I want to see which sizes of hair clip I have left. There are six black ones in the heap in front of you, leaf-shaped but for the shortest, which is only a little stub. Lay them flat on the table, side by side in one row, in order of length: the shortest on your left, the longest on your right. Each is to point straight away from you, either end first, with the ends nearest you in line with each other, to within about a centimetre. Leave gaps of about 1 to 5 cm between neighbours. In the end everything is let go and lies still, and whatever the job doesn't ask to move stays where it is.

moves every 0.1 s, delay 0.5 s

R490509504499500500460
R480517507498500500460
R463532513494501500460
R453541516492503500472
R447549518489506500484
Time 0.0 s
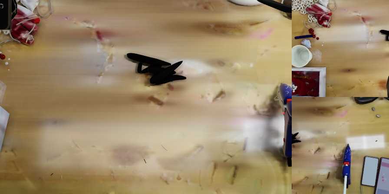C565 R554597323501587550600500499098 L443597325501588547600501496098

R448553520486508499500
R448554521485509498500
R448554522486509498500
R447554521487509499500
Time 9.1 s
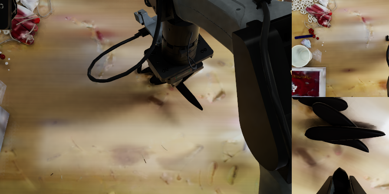C565 R513664331502600497593499538016 L443597325501588547600501496098

R503511504502507501500
R504508502501505501500
R504506502500503501500
R504504502
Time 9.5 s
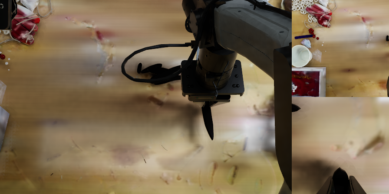C565 R523670325502600497600498497016 L443597325501588547600501496098

R504503503
R504503503
R504503503
R504502502
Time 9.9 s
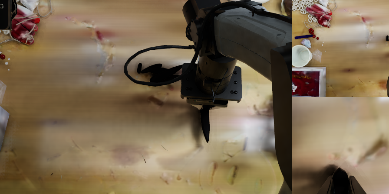C565 R523672325501600499600498492016 L443597325501588547600501496098

R502501501
hold
hold
hold
R500500500501500500514
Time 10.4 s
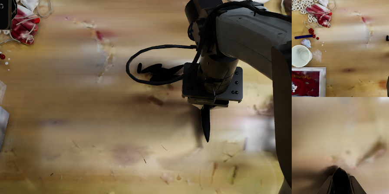C565 R524673326501600499600499491016 L443597325501588547600501496098

R500500500500500500510
R501500499500500500505
hold
hold
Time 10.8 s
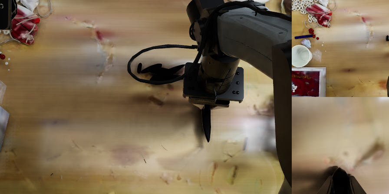C565 R524673326501600499600499491016 L443597325501588547600501496098

hold
R499488504504500501500
R498477508509500502500
R491463514508511502500
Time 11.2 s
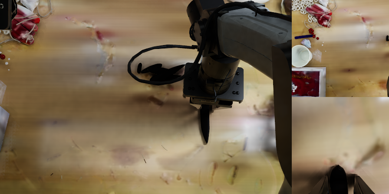C565 R524673326501600499600499490027 L443597325501588547600501496098

R484452519507522502500
R473461535506539503500
R463474548506551503500
R460491549502556503500
R461503545499558503500
R470508533500544502500
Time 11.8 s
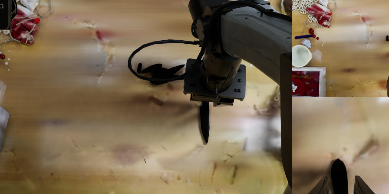C565 R523667327500600500598500482027 L443597325501588547600501496098

R478510523502530502500
R487506511502516501500
R490500509502508501500
R491496508503503501500
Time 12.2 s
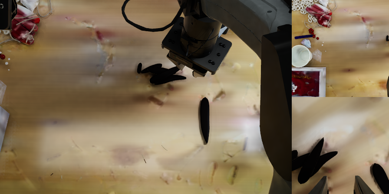C565 R513663343499600504578503438027 L443597325501588547600501496098

R491495508503501501500
R491495507
R491495507
R493496506
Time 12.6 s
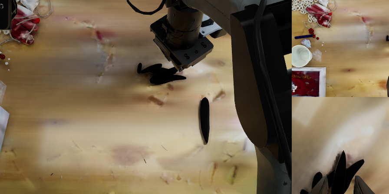C565 R510667346500600502560502420027 L443597325501588547600501496098

R496498503
R499500502
hold
hold
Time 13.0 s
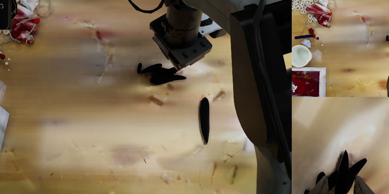C565 R508666347499600503559503419027 L443597325501588547600501496098

hold
hold
R505503500499507499500
R510506499497513499500
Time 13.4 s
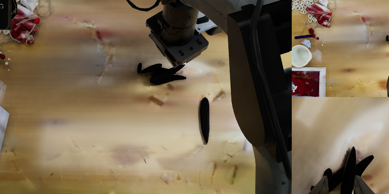C565 R507665348499600504559504420027 L443597325501588547600501496098

R510509498496512498500
R509510497496509498500
R508509497496505498500
R508509497496503498500
R508510497496503498500
R508512496496502498500
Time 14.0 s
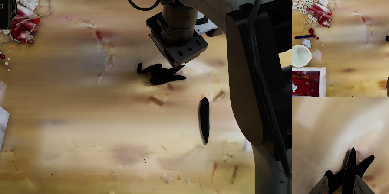C565 R507667348499600503554503416027 L443597325501588547600501496098

R508508496497502498500
R508504497498502498500
R508502497
R508502497
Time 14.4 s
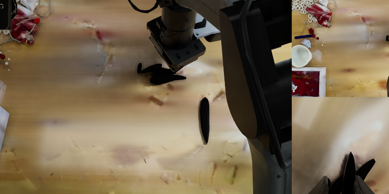C565 R508670347500600500552500414027 L443597325501588547600501496098

R508502497
R508502497
R508502497
R507502498
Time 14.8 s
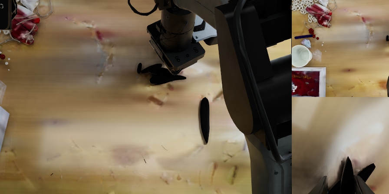C565 R508672347501600498551498414027 L443597325501588547600501496098

R506502498
R504501497
R502502496
R501502496
R501501497
hold
R500500499499500500481
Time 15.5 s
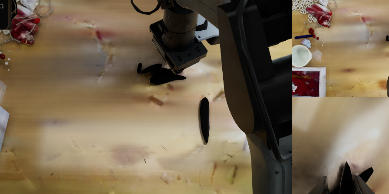C565 R509672348502600499550498413027 L443597325501588547600501496098

R500499499500500500481
R499499501500500501492
hold
hold
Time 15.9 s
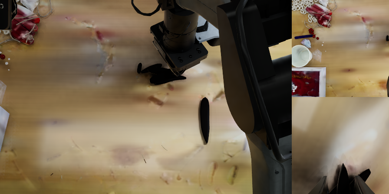C565 R509672347502600498550497413027 L443597325501588547600501496098

hold
hold
hold
hold
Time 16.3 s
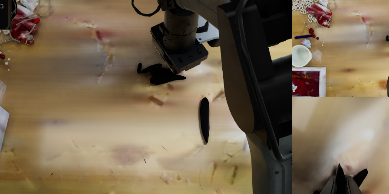C565 R510672346502600497550496413011 L443597325501588547600501496098

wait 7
R499487504504500501495
R498475508508500502506
R500462494507486502500
R503450480506473501500
R506461462503455500500
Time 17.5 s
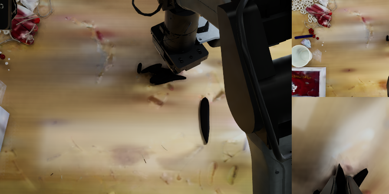C565 R510672346502600497550496413011 L443597325501588547600501496098

R507482452501443499500
R507506445498435497500
R505517445498430497500
R501523462499443498500
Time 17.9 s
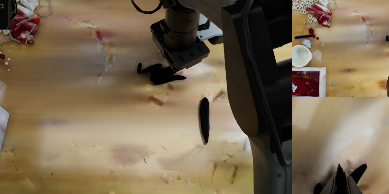C565 R510665345501600500557499418011 L443597325501588547600501496098

R500526478500458499500
R499522490501475499500
R500519491500485498500
R500513491499491498500
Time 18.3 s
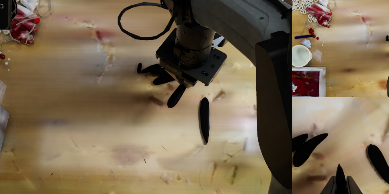C565 R513664328501600498592498460011 L443597325501588547600501496098

R500510491499494497500
R500507492499496498500
R500506493499497498500
R500506492499497498500
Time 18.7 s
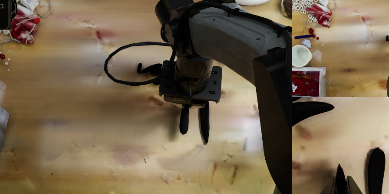C565 R513670325500600500600500490011 L443597325501588547600501496098

R500506493499497498500
R500505494499497498500
R501503497
R501502498
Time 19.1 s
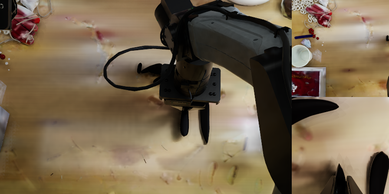C565 R513671325501600500600499492011 L443597325501588547600501496098

hold
hold
hold
hold
